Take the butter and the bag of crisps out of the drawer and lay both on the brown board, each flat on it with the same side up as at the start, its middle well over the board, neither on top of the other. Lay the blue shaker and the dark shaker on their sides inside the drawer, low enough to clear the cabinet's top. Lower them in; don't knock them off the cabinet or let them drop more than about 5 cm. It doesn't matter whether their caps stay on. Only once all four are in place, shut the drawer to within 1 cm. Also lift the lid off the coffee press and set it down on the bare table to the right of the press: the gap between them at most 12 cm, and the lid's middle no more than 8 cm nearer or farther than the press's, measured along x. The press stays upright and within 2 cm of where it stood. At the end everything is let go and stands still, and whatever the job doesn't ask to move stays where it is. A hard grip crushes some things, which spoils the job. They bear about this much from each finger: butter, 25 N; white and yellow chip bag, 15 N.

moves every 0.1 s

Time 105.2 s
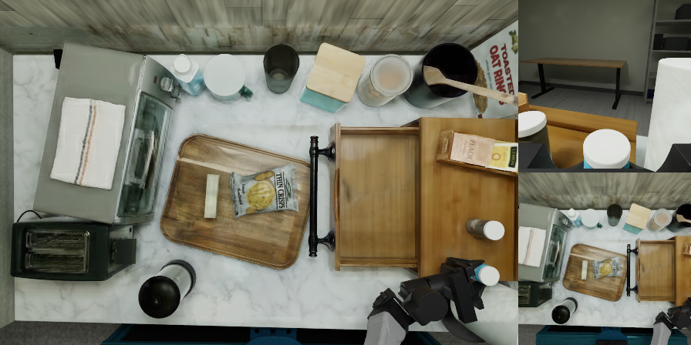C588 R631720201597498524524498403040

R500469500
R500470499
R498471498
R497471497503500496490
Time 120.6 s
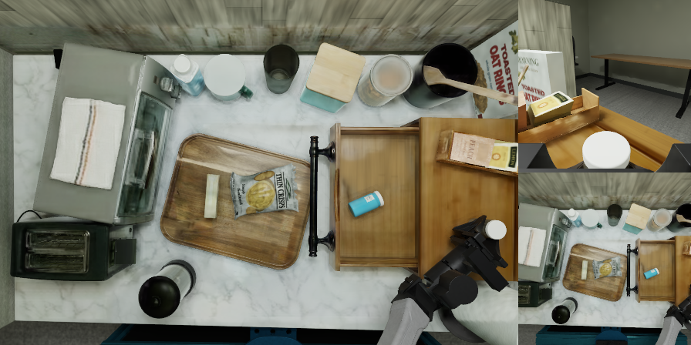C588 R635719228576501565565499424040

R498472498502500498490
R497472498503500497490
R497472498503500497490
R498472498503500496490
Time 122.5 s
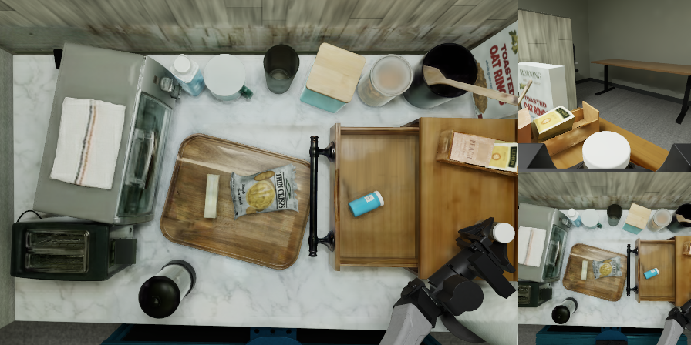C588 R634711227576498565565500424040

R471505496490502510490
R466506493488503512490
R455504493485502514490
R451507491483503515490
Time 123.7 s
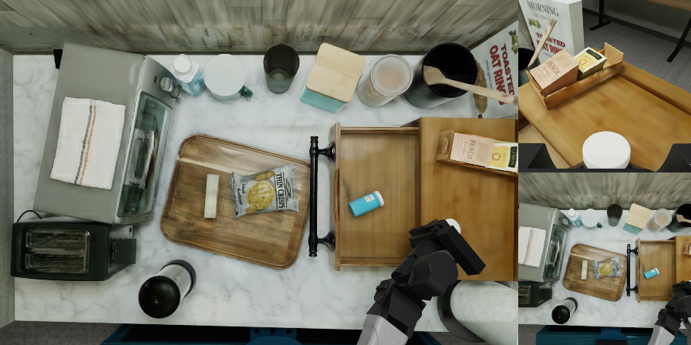C588 R602714225572546552561493421040

R458521478480505518490
R465521479483504515490
R463527479481504517490
R462538477479505520490
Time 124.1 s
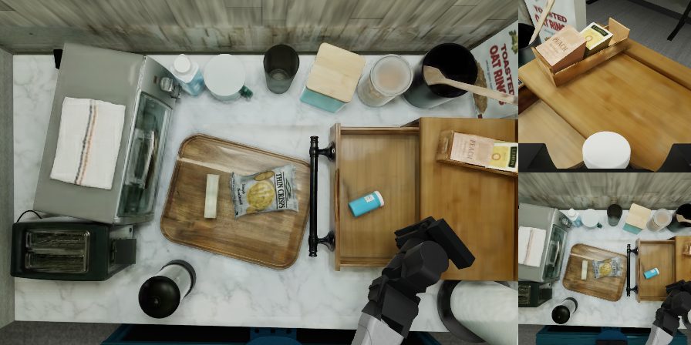C588 R594715224568558546560492421040

R470535479481504517490
R466543480479504519490
R461551477476504521490
R468544479478504518490
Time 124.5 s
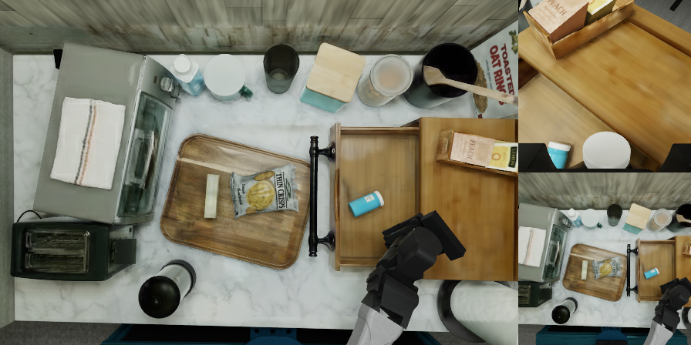C588 R585721222559573534558490419040

R465546478477504519490
R463545477476504520490
R465550478475505522490
R468553479475504523490
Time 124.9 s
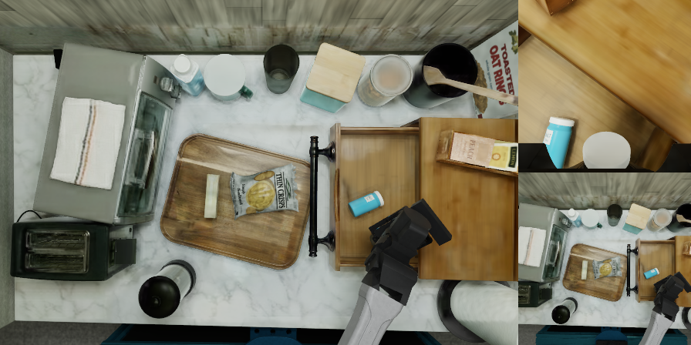C588 R578730221548585520557487419040

R472549479478504521490
R478543479481503519490
R482535481485502516490
R487529486488502514490
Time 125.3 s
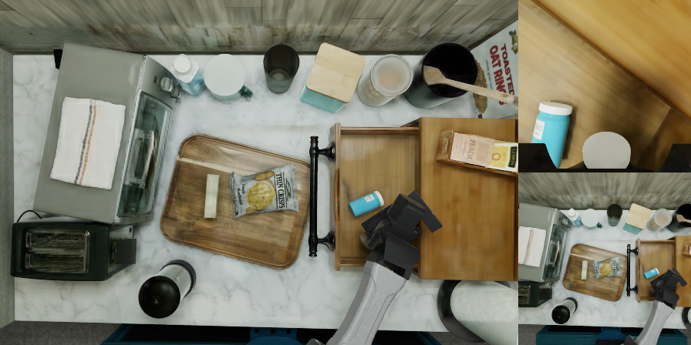C588 R575740220537592508557484419040

R488526488489501512490
R490525487489501511490
R490524486489501511490
R491523485490502511490
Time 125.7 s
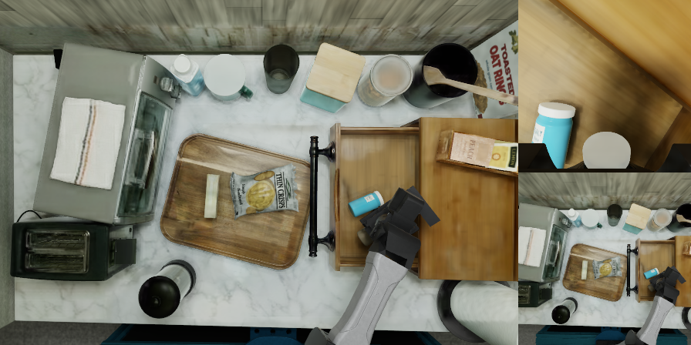C588 R574744221533594505557484419040

R492522485490502510490
R493522484490502510490
R493519484490501509490
R492517483491501508490
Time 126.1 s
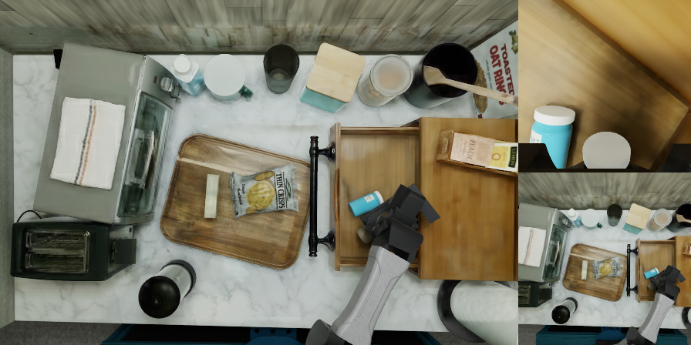C588 R575747221530595502557484419040

R491514483492501508490
R491513483492501507490
R492513483492501507490
R492513484492501507490
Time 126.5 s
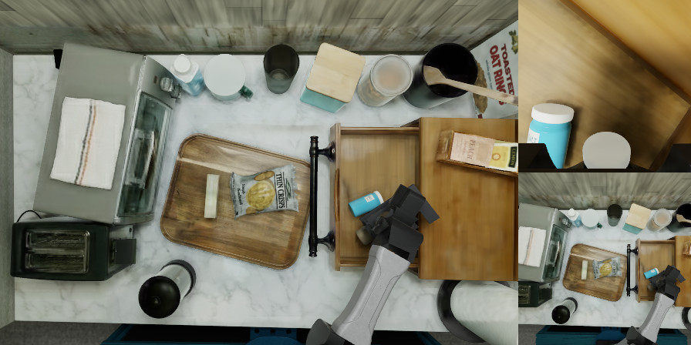C588 R574747220528596500557483419039

R493512485493501506490
R495510489495500504490
R497504495498500502490
R498502498
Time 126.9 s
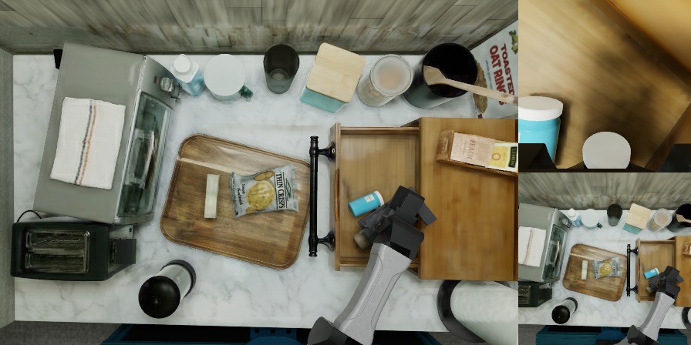C588 R573750217524597495557482420039

hold
hold
hold
R501498501
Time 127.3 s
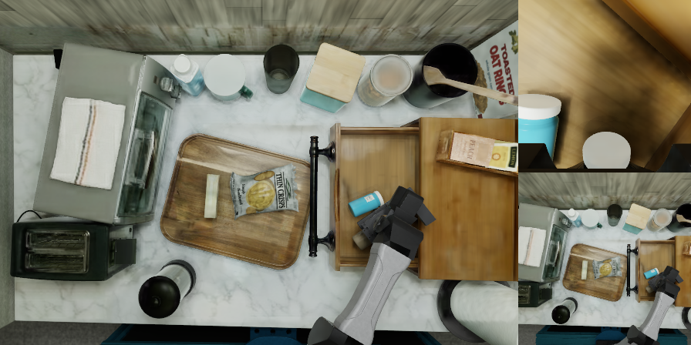C588 R572751217523597494557482420039

R501498502
R501497502
R501497502501500499517
R501497502501500499517
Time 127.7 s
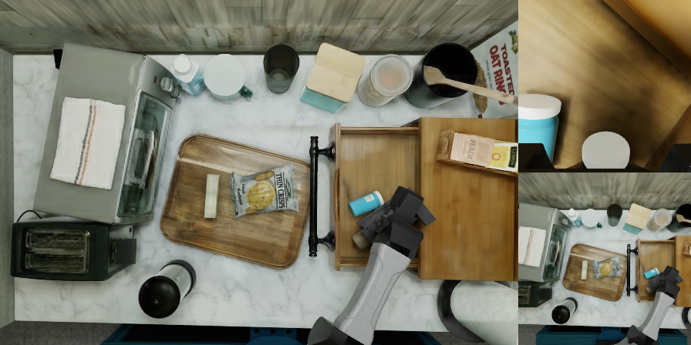C588 R572751217523597494557482420050

R501497502501500499513
R501498502
R501498502
R501498501
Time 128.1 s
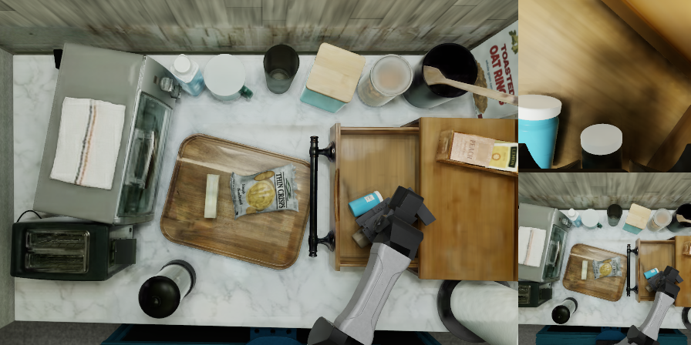C588 R572751217523597494557482420055

R500498501
R500498500
R499476500505500498500
R498454500510501496500
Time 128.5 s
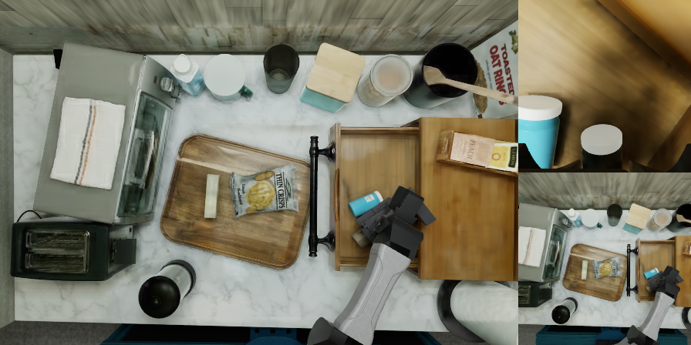C588 R572749217524597496557482420055

R497434501514501495500
R496422502518501493500
R481430506518501492493
R467442509517500491493
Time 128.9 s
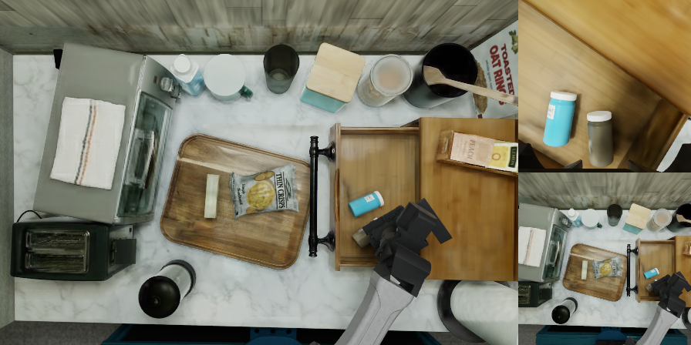C588 R571727217533594513554492416048

R457467512513500491487
R452486519510498491491
R457497521509499491493
R463500521509501490494
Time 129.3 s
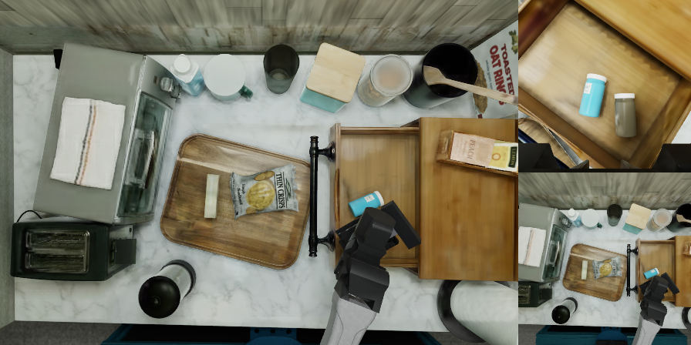C588 R554721221539589523558496419033

R466495519510502489488
R468490519511503488493
R466487519512502488495
R465487518512502488487
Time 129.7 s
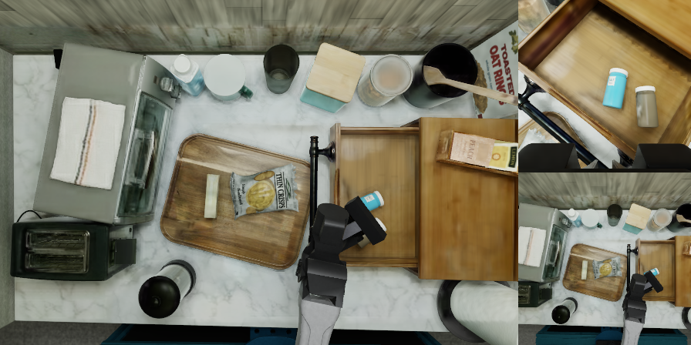C588 R541720226547582531559497420012

R466490516511502488500
R466497516510503488496
R467504516510503488492
R470508514509503489500
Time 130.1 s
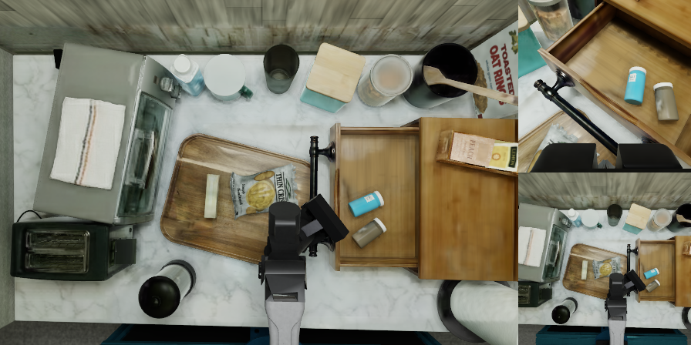C588 R528721231555574539561497421000

R482519510508504492500
R494528507507505494500
R501535505505505496500
R507537505504504498500
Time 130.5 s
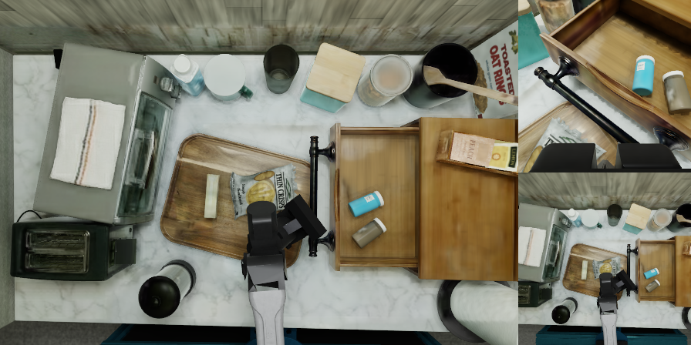C588 R523731231559570540559495420000

R506537507505503499500
R507540508504503499500
R517535506503503499500
R526529507503502499500
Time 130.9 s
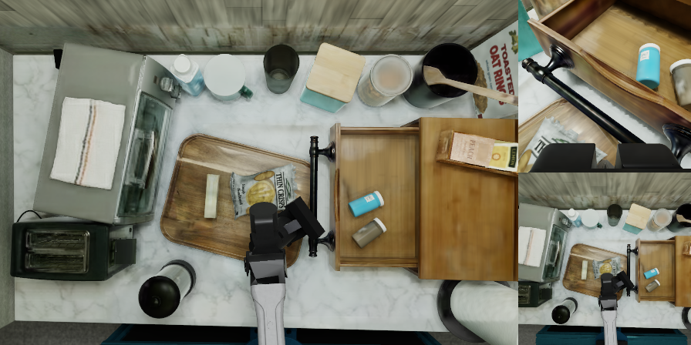C588 R526741231560569541558498418000

R538522506
R544518505
R534514506
R536513505
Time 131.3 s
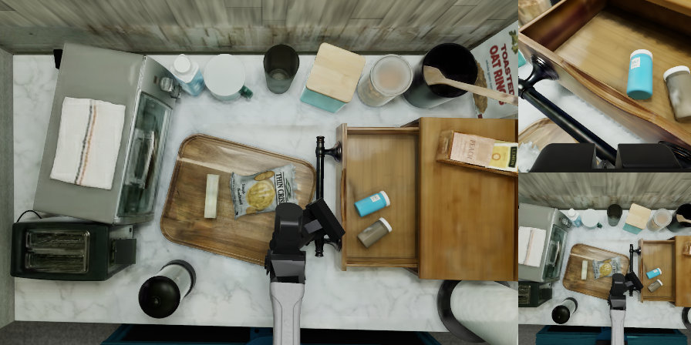C588 R537743231562568540556499417000

R540512504
R537513504
R541513503
R544513504
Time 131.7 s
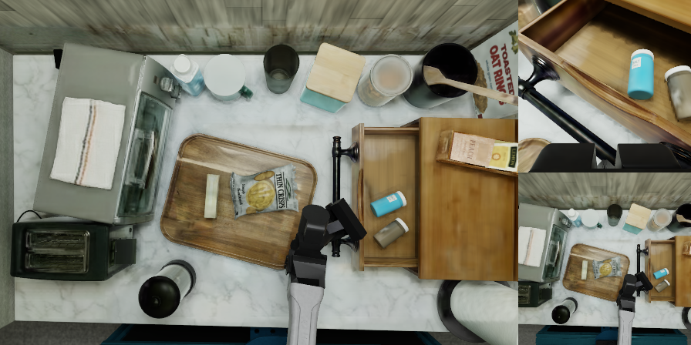C588 R548743231560568541556500417000

R540513504
R545513504
R547513504497499499500
R542513504497498500500
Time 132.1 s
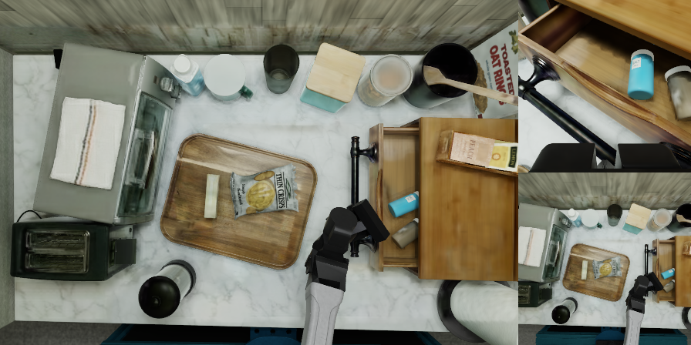C588 R561743231561568541556501417000

R545513504497498500500
R543513504497498500500
R540513504497498500500
R529513504498498500500
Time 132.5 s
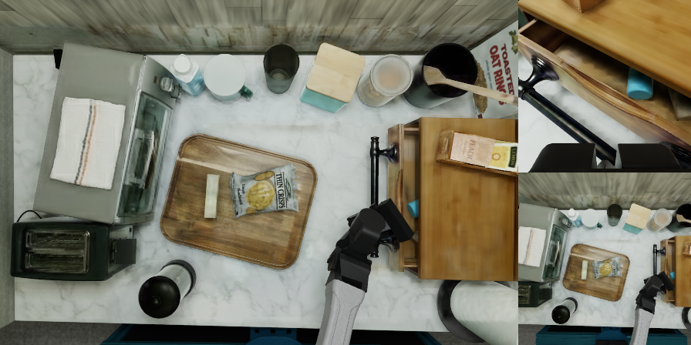C588 R573743231561568541555500417000

R524514504498497500500
R520514504498497500500
R521514504498498500500
R521514504
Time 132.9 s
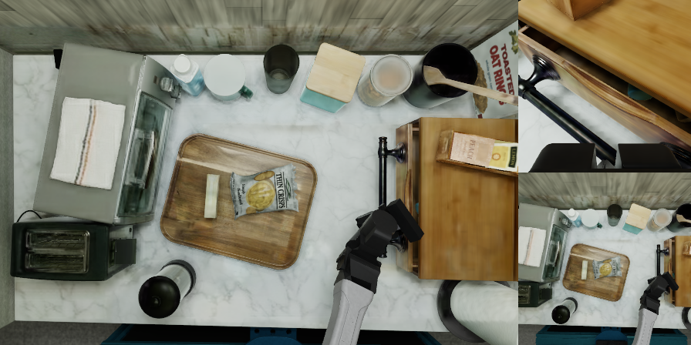C588 R578743231561568541556500417000

R520514504
R518514504
R517514504
R516514504
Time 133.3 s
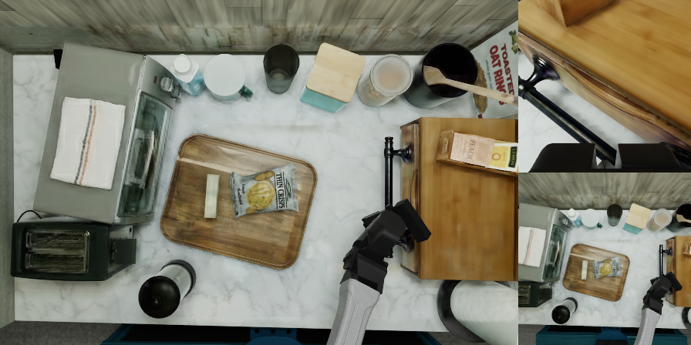C588 R582743231561568541556500417000

R516514504
R514514504
R511514504
R508514504
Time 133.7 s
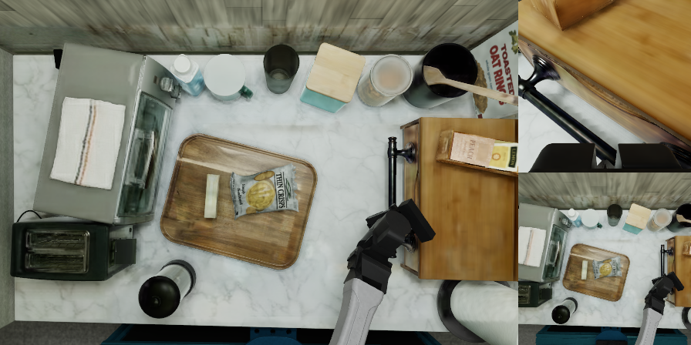C588 R583743231561568541556499417000

R508514504
R508514504
R508514504
R507513504
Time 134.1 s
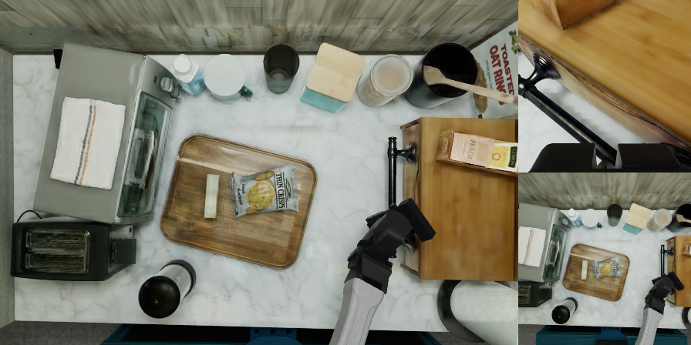C588 R583743231561568541557499418000

R508514504
R507514504
R508514504
R508514504
R508514504
R508513504
R507514504
R494507500497496504500
R481501496495491506500
R469495492492488508500
R459488486491485509506
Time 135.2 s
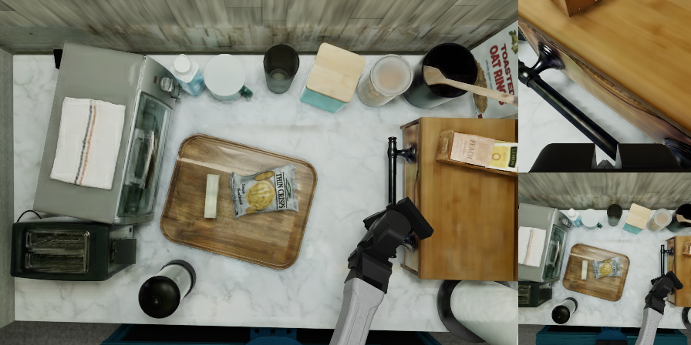C588 R580745230555573541562498421000

R453478483492484508506
R449468484494482507505
R457473486495485505500
R457481481494485505507
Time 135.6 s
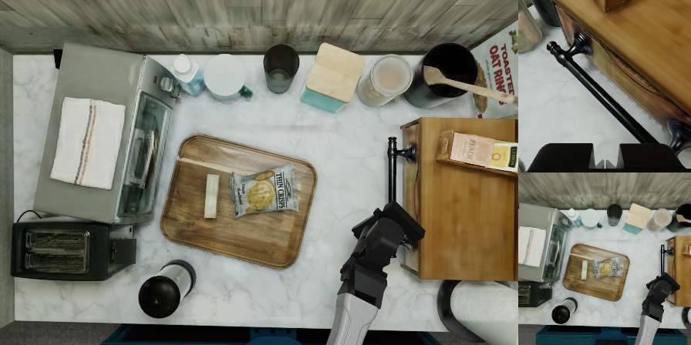C588 R570735228546575547572500431003

R456489476493485505507
R452489472492483506505
R459489477494485505500
R459484479496485504507
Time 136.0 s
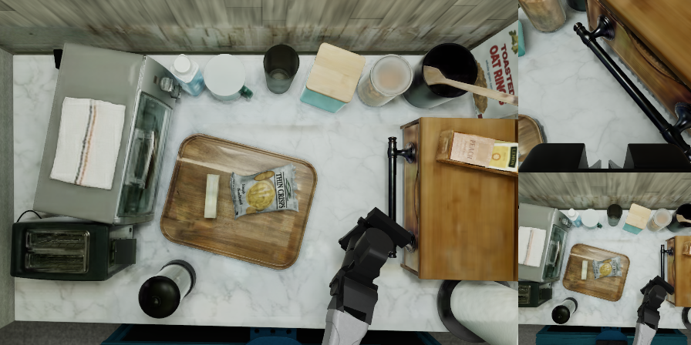C588 R561732223538579549579500439008

R458484477496484504507
R453484473495482504505
R460487477495485504500
R460486476495485503506
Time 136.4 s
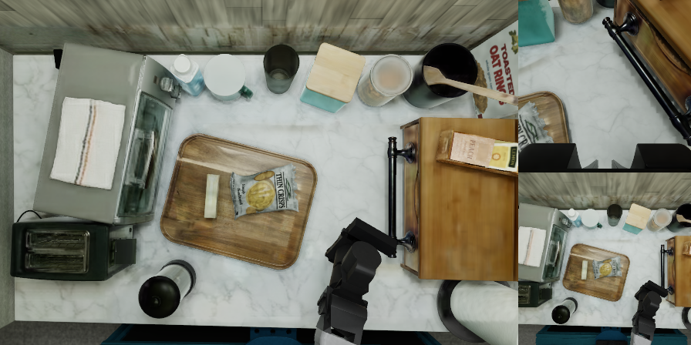C588 R551725219529579554587501451015

R459487475495484504506
R454486471494482504505
R461489474495485504500
R461488474495485503507
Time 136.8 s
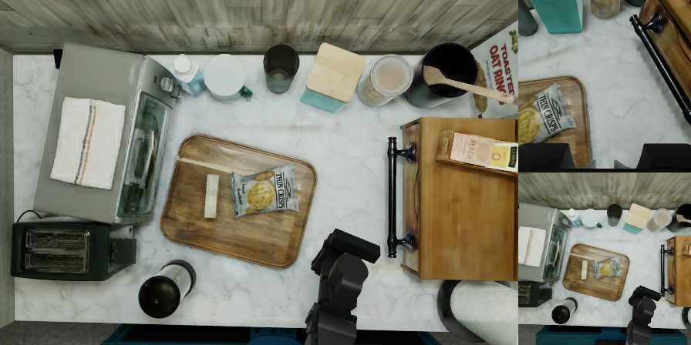C588 R540718214519580557593503464022

R460489473494484504507
R455488470494482504500
R462489474495485504500
R462486474496485503506
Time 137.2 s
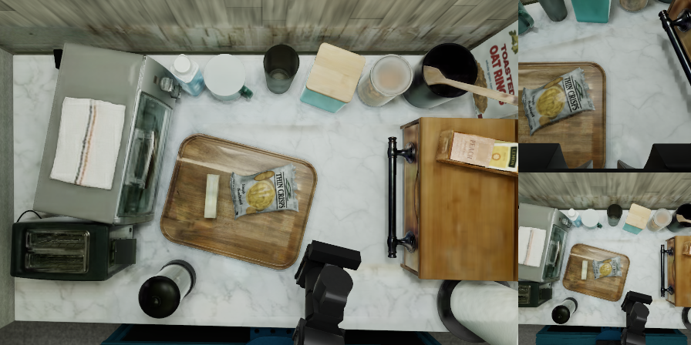C588 R530714209509581557597505478029

R461484473496485503506
R456480472496483503505
R464481476497486503500
R465479477498486502506
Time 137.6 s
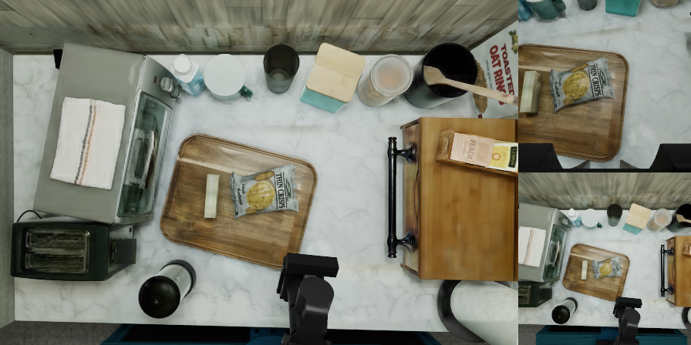C588 R519710204500583556599506491035

R464480475497485502506
R457480472497483502500
R465483475497486502500
R465485474498487501500
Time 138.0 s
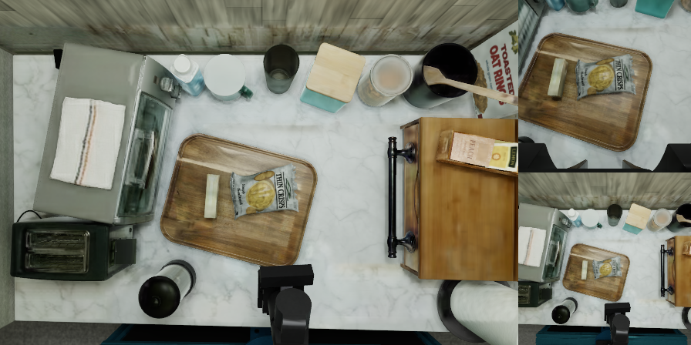C588 R508705200491583555600508505040

R464487474497486501500
R458487472497485500500
R466488476498488500500
R467489476498489500507
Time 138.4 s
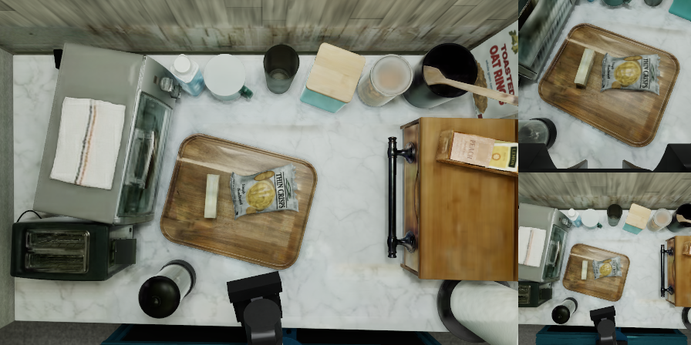C588 R496702195482584552597508521041

R467491476498490499507
R462491475498489498505
R470492478498491498500
R472494479499492498500
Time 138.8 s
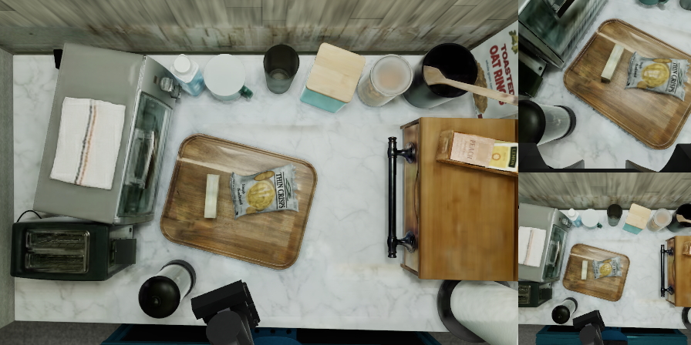C588 R483700190475584548593508535047

R471497480499492497500
R465499478499491496500
R471499481498493496500
R473501484498494496500
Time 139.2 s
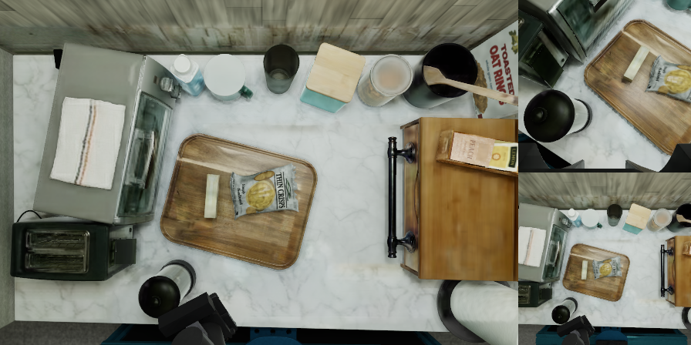C588 R473700184470584545588506546047

R471504486498494495500
R467506485498492494500
R471505486498493495500
R477503489499495495500
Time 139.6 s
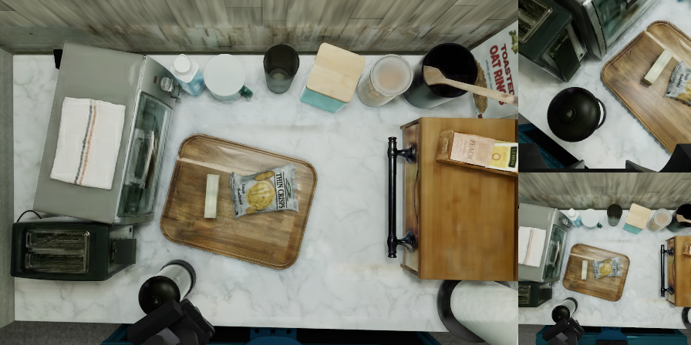C588 R461701180469586541583504556047

R482502490499496496500
R484502491499497496500
R485503490499497496500
R488503492499497496500
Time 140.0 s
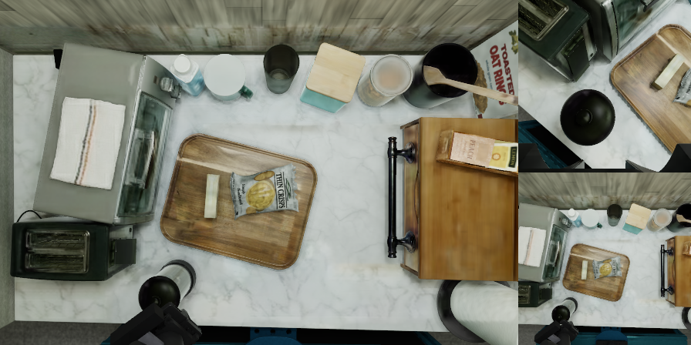C588 R455702178468586540580502560047

R491502493499498496500
R493501494499498497500
R494501494499499497500
R494502493499498497500
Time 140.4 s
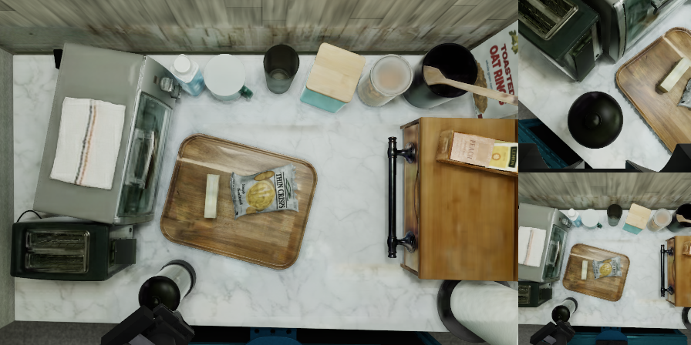C588 R451702177468586539578501562047

R494502493499498496500
R495502494499499497500
R498502495499500497500
R501501496499500497500
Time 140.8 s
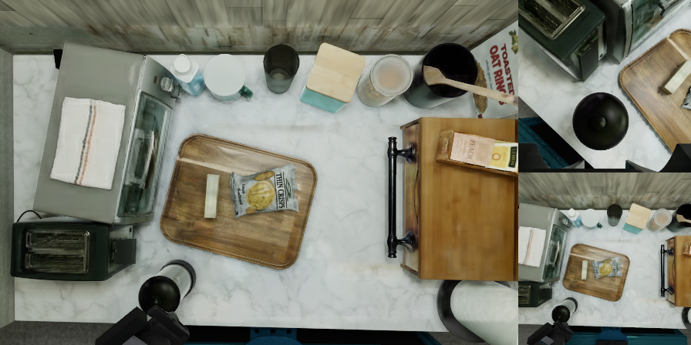C588 R450702177468587538577500564047

R502501496
R502501496
R502501496
R502501496
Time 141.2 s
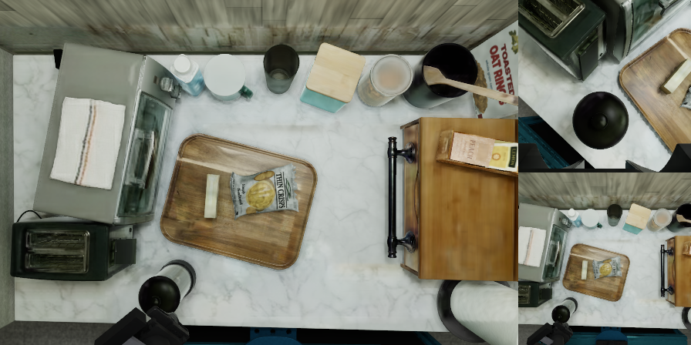C588 R450702176469587538577499564047

R502501497
R501501498
hold
hold
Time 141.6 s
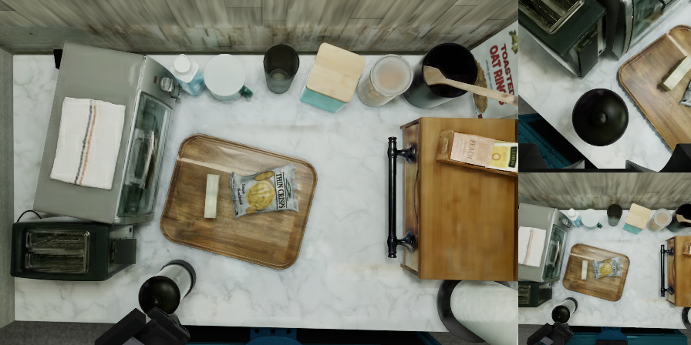C588 R450702176470588538577499564047

hold
hold
R490508509
R481515518
R476519522
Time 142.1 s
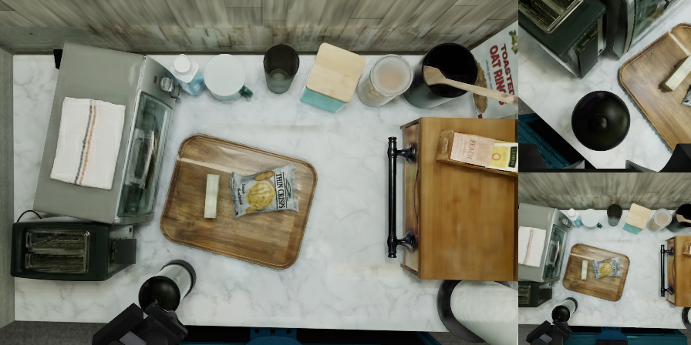C588 R448706177472589536577498564047

R475522524501499502500
R477520523503499503500
R483512518503498504500
R488512513502498503500
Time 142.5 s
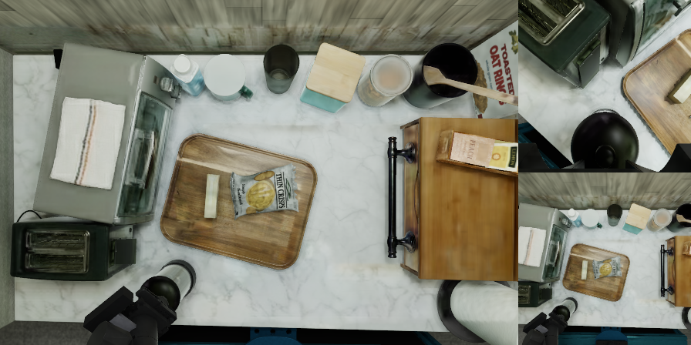C588 R442711183471588537577498564047

R492514510
R495513506
R497512504
R499509503
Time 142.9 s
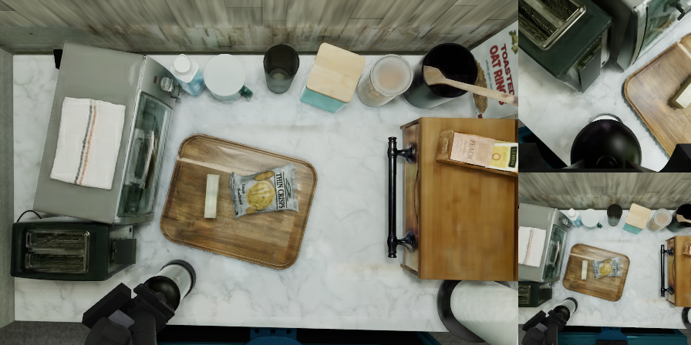C588 R440712184470588538577499564047

R499508502
R500507502500499500493
R500507502500499500493
R500505502500499500487
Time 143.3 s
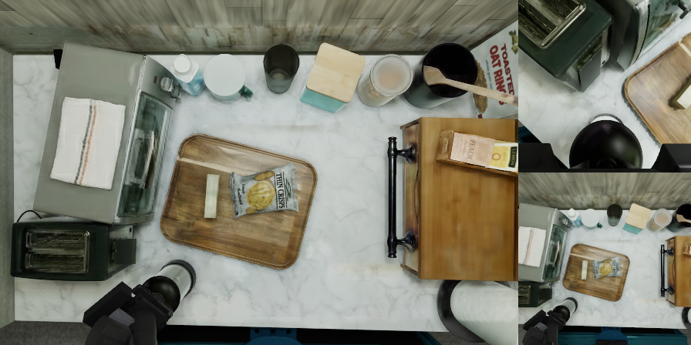C588 R440713184471588538577498564035

R500502502500499501487
R500500502500500501493
R500500500500500501487
R500500500500500501487
